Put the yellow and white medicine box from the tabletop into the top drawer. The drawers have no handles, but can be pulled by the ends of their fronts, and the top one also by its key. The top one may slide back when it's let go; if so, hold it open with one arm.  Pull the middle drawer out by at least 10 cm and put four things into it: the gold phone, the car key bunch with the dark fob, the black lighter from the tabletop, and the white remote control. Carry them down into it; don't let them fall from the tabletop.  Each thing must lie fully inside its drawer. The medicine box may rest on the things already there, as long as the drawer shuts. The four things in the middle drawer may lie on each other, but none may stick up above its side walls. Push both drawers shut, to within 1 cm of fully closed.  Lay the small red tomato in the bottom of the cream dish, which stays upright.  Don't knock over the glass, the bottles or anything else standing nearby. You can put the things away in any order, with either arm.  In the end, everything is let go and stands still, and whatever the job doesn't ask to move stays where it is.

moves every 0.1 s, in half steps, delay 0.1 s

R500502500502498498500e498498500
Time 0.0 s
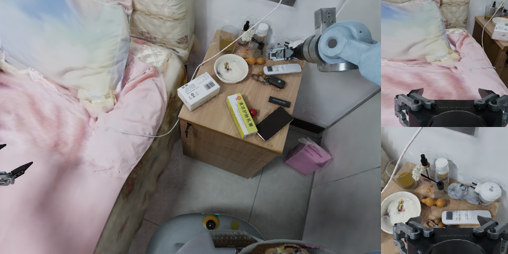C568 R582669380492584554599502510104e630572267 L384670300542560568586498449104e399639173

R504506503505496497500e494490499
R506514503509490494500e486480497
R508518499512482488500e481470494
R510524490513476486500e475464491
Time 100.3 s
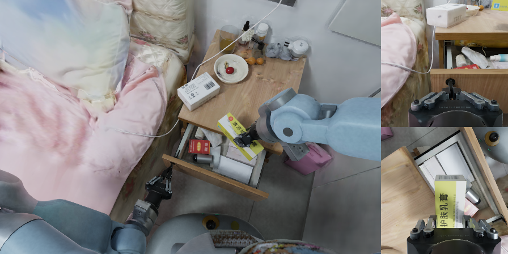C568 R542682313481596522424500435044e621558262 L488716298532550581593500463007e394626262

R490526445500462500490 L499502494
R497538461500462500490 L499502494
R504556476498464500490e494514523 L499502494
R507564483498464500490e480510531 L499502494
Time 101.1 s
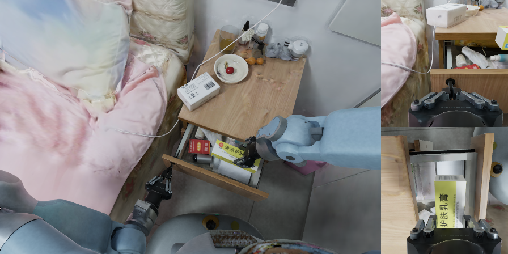C568 R541701302473596512461501408044e618563270 L488716298532550581593500463007e394626262

R504574499 L499502494
R504562501 L499502494
R504552501 L499502494
R506548501 L499502494
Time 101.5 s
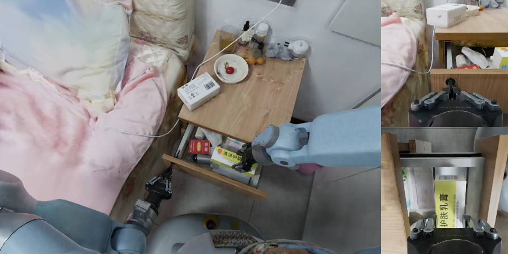C568 R542714302473596511463500407044e615570278 L488716298532550581593500463007e394626262

R509548498 L499502494
R506542499 L499502494
R504528501 L499502494
R502522502 L499502494
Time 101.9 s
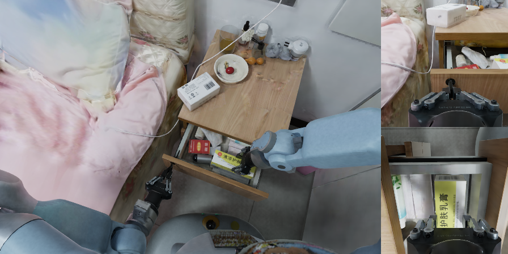C568 R543723301473596510463500407044e614576283 L488716298532550581593500463007e394626262

R499522504e485510514 L499502494
R499522504e485510514 L499502494
R501512504 L499502494
R501510504 L499502494
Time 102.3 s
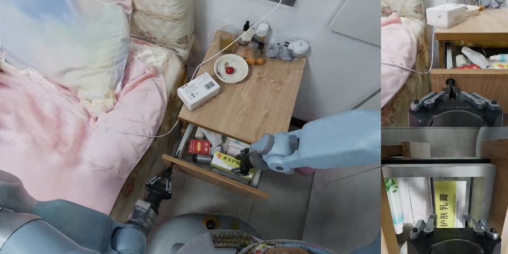C568 R543727301473596510463500407044e612579285 L488716298532550581593500463007e394626262

R499512504 L499502494
R500516502 L499502494
R499516504 L499502494
R499512504 L499502494
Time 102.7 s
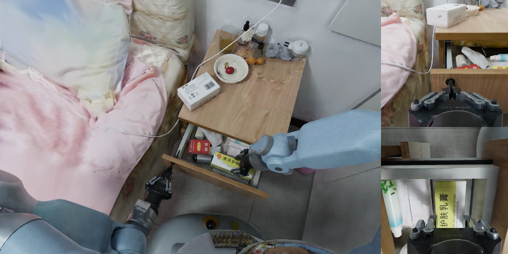C568 R543729301473596510463500407044e611581286 L488716298532550581593500463007e394626262

R499506504502500500514 L499502494
R499502504502500500514 L499502494
R500500502500500500511 L499502494
L499502494
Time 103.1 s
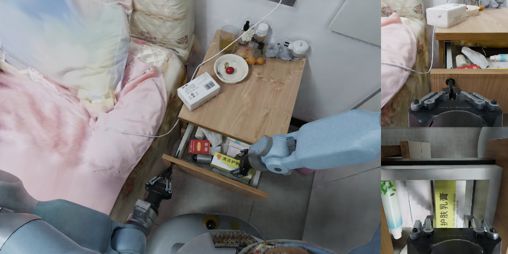C568 R543730301473596511463500407055e611582287 L488716298532550581593500463007e394626262

L499502494
L499502494
L499502494
L499502494
L499502494
L499502494
R500476500 L499502494
R500452500 L499502494
R498432502 L499502494
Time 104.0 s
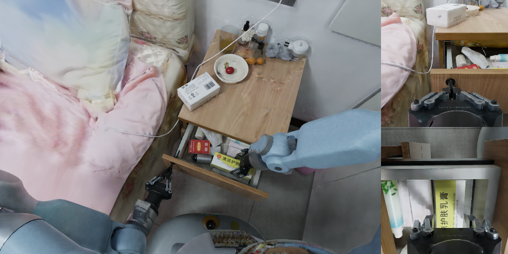C568 R543728301474596511463500407057e611579285 L488716298532550581593500463007e394626262

R498426500 L499502494
R496430501 L499502494
R496430501 L499502494
R498428500 L499502494
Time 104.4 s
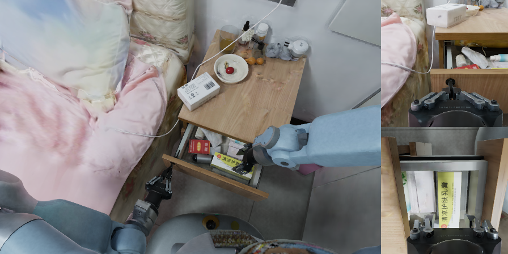C568 R543714302474596510463500407057e614569278 L488716298532550581593500463007e394626262

R498430502e503444450 L499502494
R500430502e499446449 L499502494
R502428502 L499502494
R502432502 L499502494
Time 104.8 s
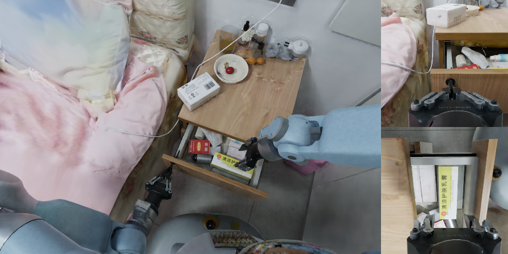C568 R543700302474596510463500407057e615559268 L488716298532550581593500463007e394626263

R499436504 L507502516
R499438504 L517502540
R499462504e490470468 L526502560
R499486504e482478487 L529500566
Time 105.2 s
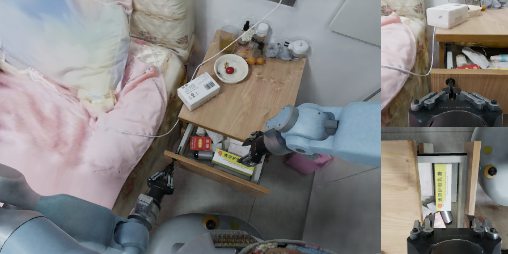C568 R543688302473596510463500407057e616552259 L490716303532550580593499464007e396625265

L520500546
L520500546
L524502557
L520502548
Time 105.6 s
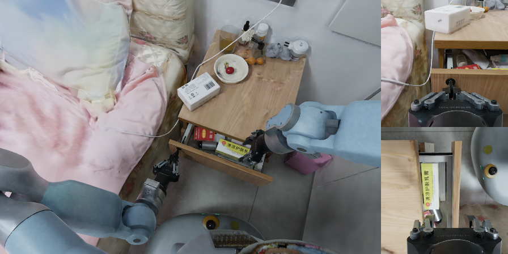C568 R543687302474596511463500407057e614550258 L494716313532551580593499464006e400624271

L520500548
Re488492498 L522502555
Re486490497 L522502549
L517500542
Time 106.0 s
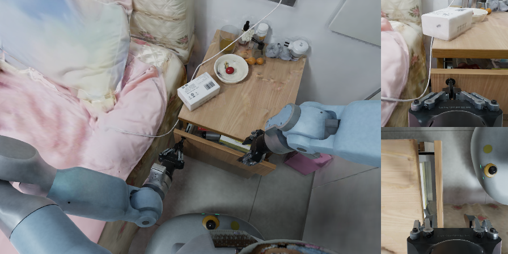C568 R543687302473596511463500407057e614549258 L498716323532550580593499464007e404622276

L515502539
L517502540
L511502528
L510502522
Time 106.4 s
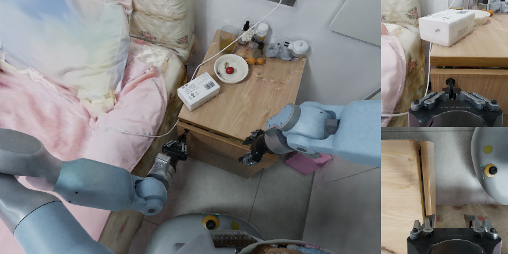C568 R543687302473596511463500407057e613549257 L501716330532550580593499464007e406622279

L509502520
L509502518
L506502511
L504502511
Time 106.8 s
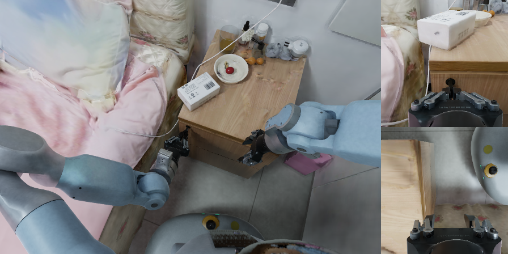C568 R543687302473596511463500407057e613549257 L502716333532550580593499464007e408622281

L506502511
L507502516
L507502516
L504502511
